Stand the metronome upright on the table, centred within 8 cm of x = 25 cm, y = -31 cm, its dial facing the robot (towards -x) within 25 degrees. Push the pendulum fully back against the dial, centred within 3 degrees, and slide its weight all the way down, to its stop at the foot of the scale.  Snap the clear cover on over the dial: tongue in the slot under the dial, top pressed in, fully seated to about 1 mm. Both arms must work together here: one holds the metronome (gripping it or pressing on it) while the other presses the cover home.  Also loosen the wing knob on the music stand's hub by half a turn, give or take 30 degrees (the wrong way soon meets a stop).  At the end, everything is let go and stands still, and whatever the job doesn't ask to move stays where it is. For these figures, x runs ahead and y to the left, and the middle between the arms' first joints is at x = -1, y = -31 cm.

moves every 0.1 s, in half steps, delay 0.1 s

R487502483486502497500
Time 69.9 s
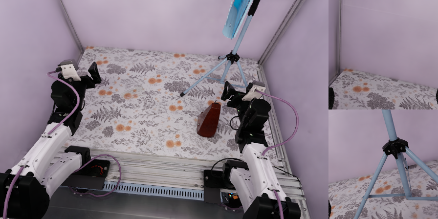C558 R577647373500507600596527498094 L421637387496498600598481503094

R473506468469502493500
R462510453457504490495
R459494445455504486495
R467510441448508482494
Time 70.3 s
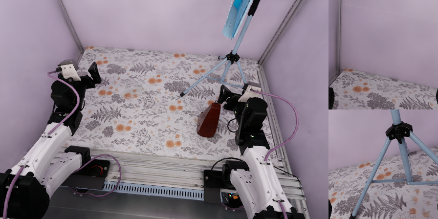C558 R571648369499519598597526496091 L421637387496498600598481503094

R473534436440510481500
R476548432436512481500
R478548428438514481500
R482544431442518483500
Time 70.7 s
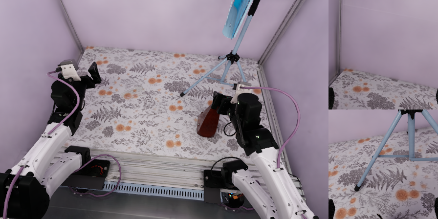C558 R563649361499542591598517494087 L421637387496498600598481503094

R489540435449518484500
R499532444459520485500
R506522451469520489500
R507512461477518490500
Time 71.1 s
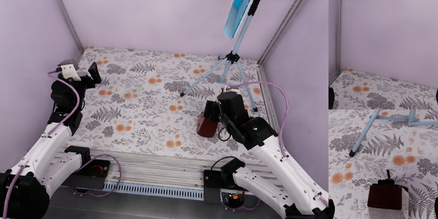C558 R557656352504564577599507490087 L421637387496498600598481503094

R505502469483514493500
R506498477488512495500
R504494480492512497500
R502492482494510497500
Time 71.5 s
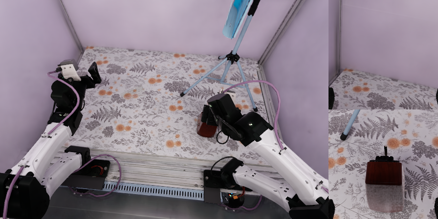C558 R556660348509572569599502486087 L421637387496498600598481503094

R499490484494508497500
R501492486494508497500
R503488490496508496500
R505486494500506498500
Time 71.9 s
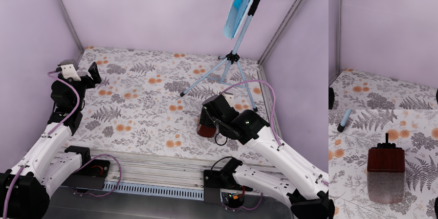C558 R554661345511575565599500484087 L421637387496498600598481503094

R508482497502506498500
R508480501504504498500
R506480501504504498500
R506480501506504498500
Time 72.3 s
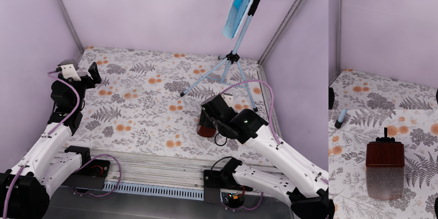C558 R554661345512576564599499483087 L421637387496498600598481503094

R506482501506504500500
R504492502
R504496500
hold
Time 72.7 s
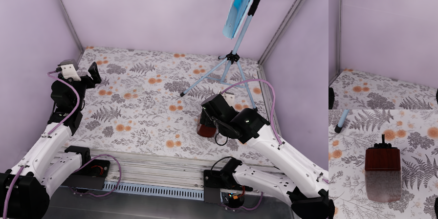C558 R555659345513575565598499482087 L421637387496498600598481503094

hold
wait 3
R502522520498498500500
R503540534498496500500
R501546538
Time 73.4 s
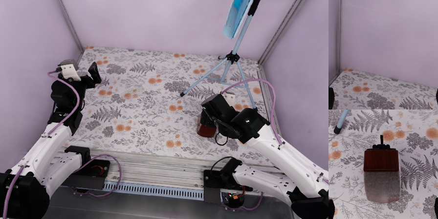C558 R556659346514574566598499480087 L421637387496498600598481503094

R495556539498490500500
R485552535498486502500
R485548535498488502500
R486542529498488502500
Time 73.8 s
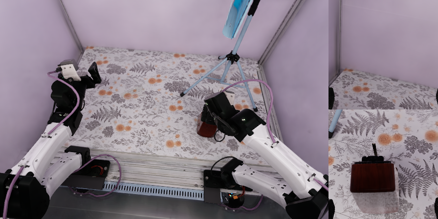C558 R558664350516574566598497479087 L421637387496498600598481503094

R484536525498490504500
R488534519498490504500
R487534517496492504500
R491534517496492504500
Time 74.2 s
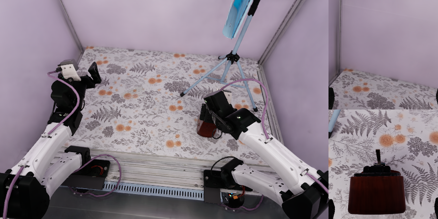C558 R557668354515574566598497480087 L421637387496498600598481503094

R491534517496492502500
R491536515496492502500
R491530509496492502500
R491526507498492504500
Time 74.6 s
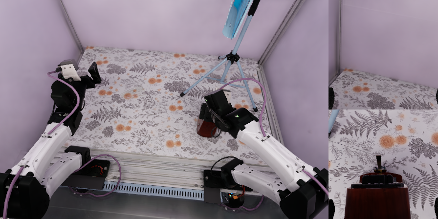C558 R558670356515574565598497481087 L421637387496498600598481503094

R490522503498492504500
R492524503496492502500
R492522501496492502500
R492520501496494502500
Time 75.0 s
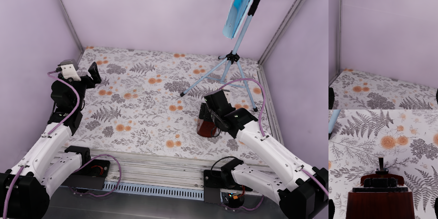C558 R557671356514574566598497481087 L421637387496498600598481503094

R494518500496494502500
R494510500
R496506500
hold
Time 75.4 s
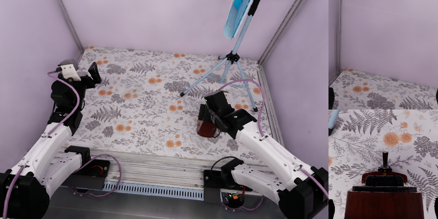C558 R557673356512575565599498484087 L421637387496498600598481503094

hold
hold
hold
R502500500500502500460
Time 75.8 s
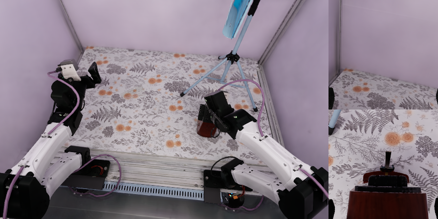C558 R556673356511575565599498484087 L421637387496498600598481503094

R502500500500502500460
R502500500500502500460
R500500498500500500460
R500500498500500500460
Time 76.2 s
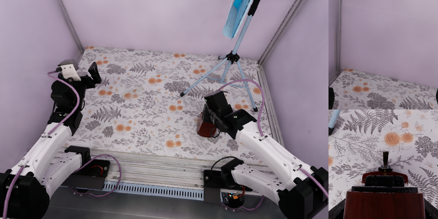C558 R556673357512575565599498484055 L421637387496498600598481503094

R500500500500500500460
R500486500
R498474500502502500490
R468472499502500502490
R440470499502498500490
R424470498502496502490
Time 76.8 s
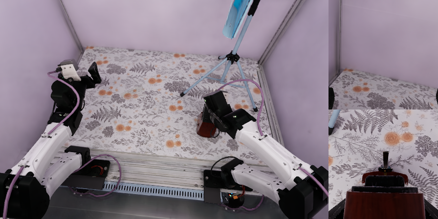C558 R555673356512575564599497485055 L421637387496498600598481503094

R414470501504498504490
R418474501504502506490
R420472501506502505490
R416474501506502505490
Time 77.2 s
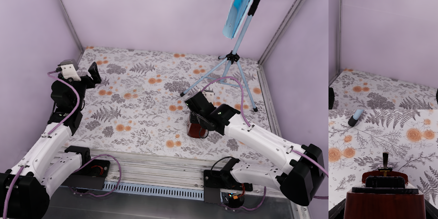C558 R541673355509577564599495491055 L421637387496498600598481503094

R414474501506502505490
R414472503506502505490
R412474503506502505490
R412474503506502505490
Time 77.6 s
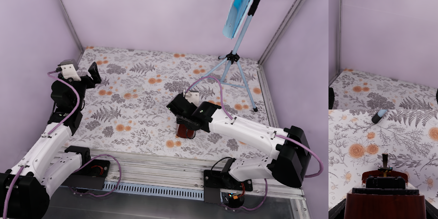C558 R527673355507577564600495494055 L421637387496498600598481503094

R412474501506500505490
R410474501506500505490
R410474499506500505490
R416474501506500505490
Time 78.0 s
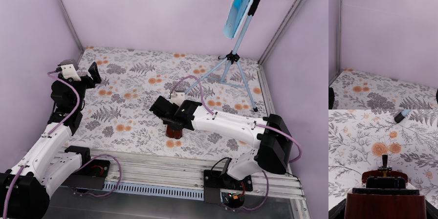C558 R514673355506576564600495497055 L421637387496498600598481503094

R438474501506500505490
R450476500504500506490
R458478499504502506490
R454478500504500504490
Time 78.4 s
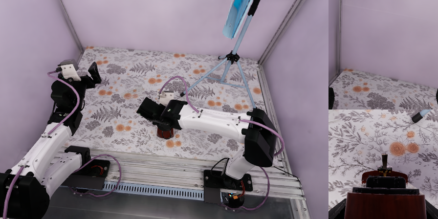C558 R504673354504576565600496498055 L421637387496498600598481503094

R454480500504500506490
R462480499504500504490
R468480501
R476480500
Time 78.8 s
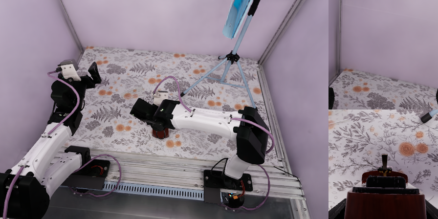C558 R499673354503576565600496499055 L421637387496498600598481503094

R482486499
R490492499
R490498499
R490502499
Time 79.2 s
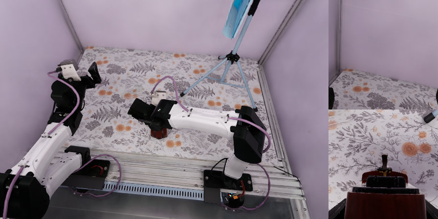C558 R497673354503576565600497499055 L421637387496498600598481503094

R490502499
R490500499
R490500499
R490500499
R492500499
R492500501
R496500500
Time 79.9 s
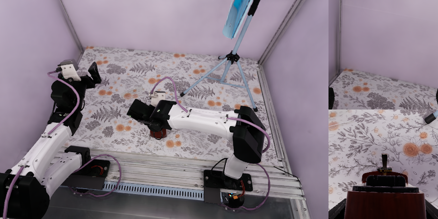C558 R496673354503575566600497499055 L421637387496498600598481503094

hold
hold
hold
R500500500500500500528
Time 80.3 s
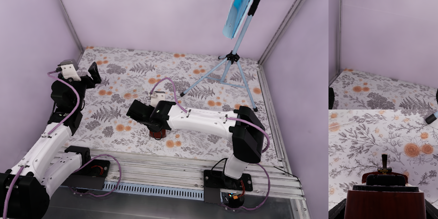C558 R496673354503575567600498499055 L421637387496498600598481503094

R500500500500498500528
R500500500500498500526
R506498500
R510498497
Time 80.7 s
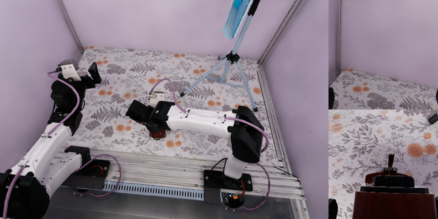C558 R495673355502574567600499499081 L421637387496498600598481503094

R510498497
R510498497
R508468471
R504438446
R506414429500500502500
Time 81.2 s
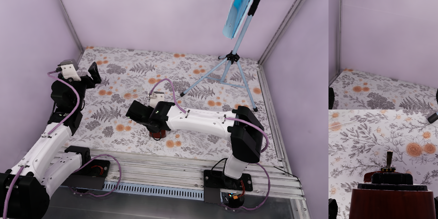C558 R495674353503575566600497500081 L421637387496498600598481503094

R508392429503504510500
R543408460514516523500
R571434488521526530500
R592458514527532536500
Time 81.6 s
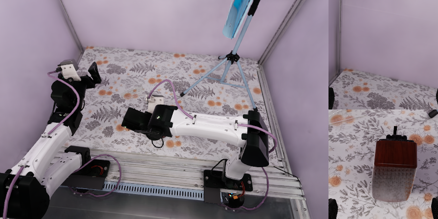C558 R495663342497575566600503501081 L421637387496498600598481503094

R593472528532534542500
R580474542534534547494
R574472550536536549494
R573468556538536551493
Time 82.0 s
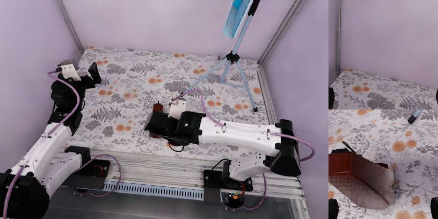C558 R510661343494567574598519491078 L421637387496498600598481503094

R571466560538534551500
R573466562538534551500
R572464564538532551500
R546466550531524538500
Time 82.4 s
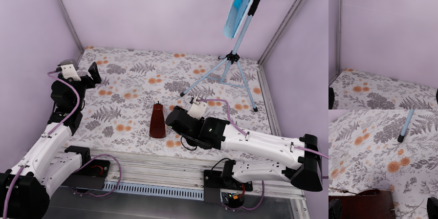C558 R524661350493555583588543480073 L421637387496498600598481503094

R544466553529520536495
R547466556529520534495
R542474549524516528500
R546472550525516532500
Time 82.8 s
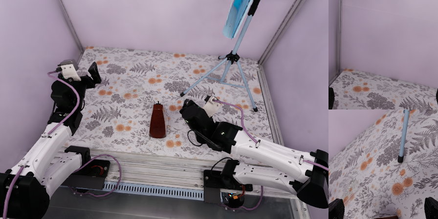C558 R534660357496544590577559475069 L421637387496498600598481503094

R539470553527512536500
R534476549525508532500
R541474555525510532495
R537466559529508534495
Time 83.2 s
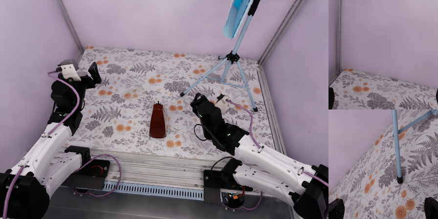C558 R544659363502535594565570472068 L421637387496498600598481503094

R535466555527506532500
R541470561527508534500
R538466565529506534500
R536468565529504534500
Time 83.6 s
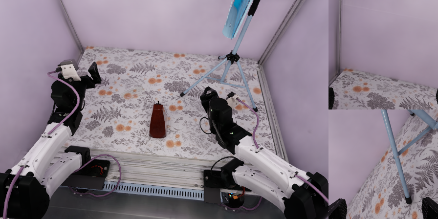C558 R553658371506527596553581474064 L421637387496498600598481503094

R538470567529506536500
R538464569533504537500
R540454569535506537500
R544454573537506537493
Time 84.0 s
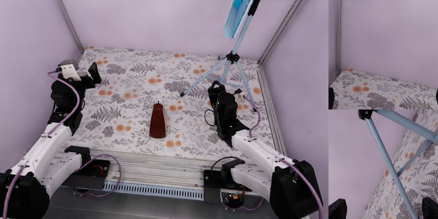C558 R562660380512522597540588475064 L421637387496498600598481503094

R542452575537506537493
R542446575539506537500
R527438560537502529500
R521422558538502525500
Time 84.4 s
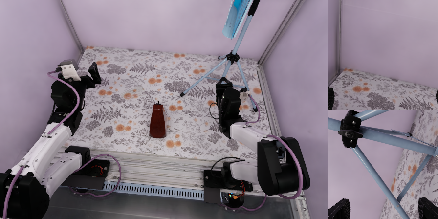C558 R571664389518519597526594477058 L421637387496498600598481503094

R516416553538500523500
R521426554534502521500
R520438549530502518500
R515444541527502516500
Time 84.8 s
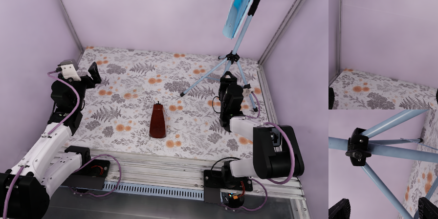C558 R575661396520512597517597485058 L421637387496498600598481503094

R511444535525500514500
R511444533525500512500
R511444531523500510500
R511446531523500510500
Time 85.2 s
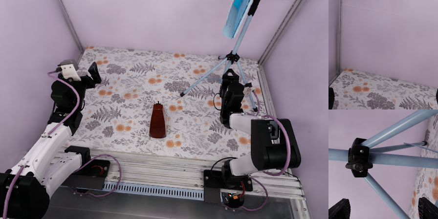C558 R577660399522510597512599488058 L421637387496498600598481503094

R509450531521498508500
R506452528521498508500
R504452522519498506500
R499452518518496504500
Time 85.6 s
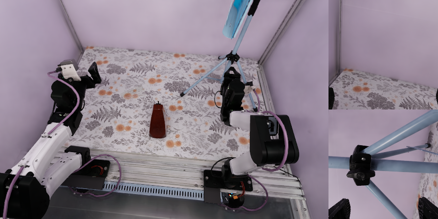C558 R579659401523508597509599489058 L421637387496498600598481503094

R499452516518496502500
R499452516518496502500
R499452516516496503500
R499458514514498503500
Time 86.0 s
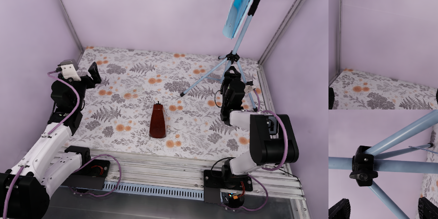C558 R579658402522506597508599492058 L421637387496498600598481503094

R499474508510498501500
R498492504
hold
R500506500
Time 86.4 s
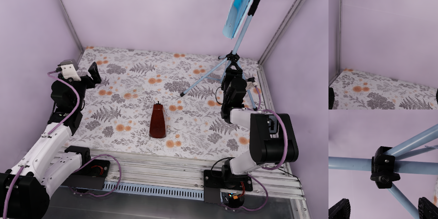C558 R579653403521500598508600498058 L421637387496498600598481503094

R500504498
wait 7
R505500518498498500500
R509500531500496500500
R510498543
R506500544500494502500
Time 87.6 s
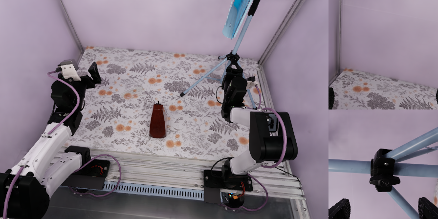C558 R580653405521500598508600498058 L421637387496498600598481503094

R501496536500494502500
R498492528502494502500
R500494526
R500498526
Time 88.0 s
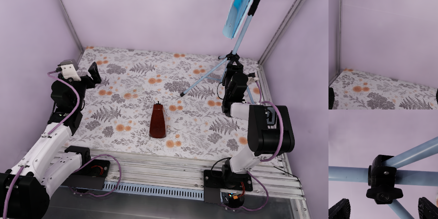C558 R581653410520500598507600499058 L421637387496498600598481503094

R502500526
R502498526
R502498522
R499500516
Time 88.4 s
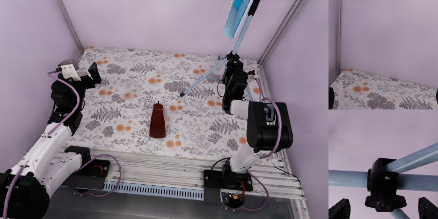C558 R581653413519500598507600499058 L421637387496498600598481503094

R499502510
R499500508
R499502508
R501502508
R500502506
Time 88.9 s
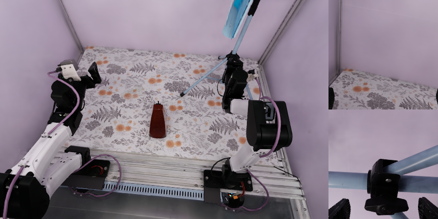C558 R581652414519499598507600499058 L421637387496498600598481503094

R500502504
hold
R500502502498500500469
R500504500498500500469
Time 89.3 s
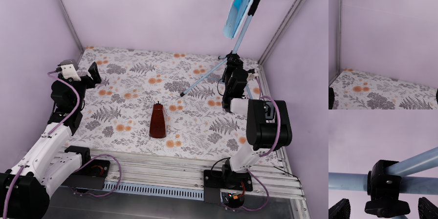C558 R581652415518500598507600499052 L421637387496498600598481503094

R500504500498500500480
R500498500502500500492
R500498500502500500492
R500498500502500500492
R500498500495502464490 L527508488486504499500
R500498500488502429490 L554514475470506500500
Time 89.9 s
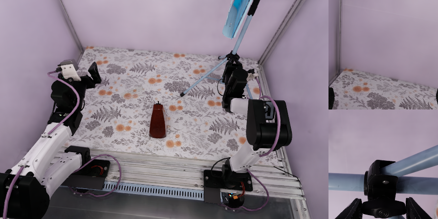C558 R581653415518501598507600498036 L421637387496498600598481503094

R500498500488502431490 L550514476472506500500
R500498500485502413490 L552504472468504499500
R500498498481502397490 L544512468462500499500
R500496498485502415490 L534512475466498499500
